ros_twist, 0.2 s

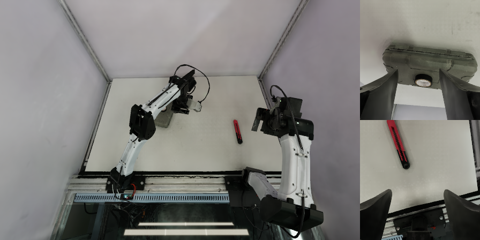R 203 -361 212, 54 -16 -82, -27 -96 1, 80. L 413 42 94, 15 -4 -99, -96 25 -15, 62. Camera -120 2 851, 51 2 -86, 0 -100 -3

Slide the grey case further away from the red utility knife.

right_twist: {linear: {x: -0.001, y: 0.000, z: 0.003}, angular: {x: 0.00, y: 0.00, z: 0.00}}
right_gripper: {position: 0.080}
left_twist: {linear: {x: 0.003, y: -0.003, z: -0.011}, angular: {x: 0.00, y: 0.00, z: 0.00}}
left_gripper: {position: 0.062}
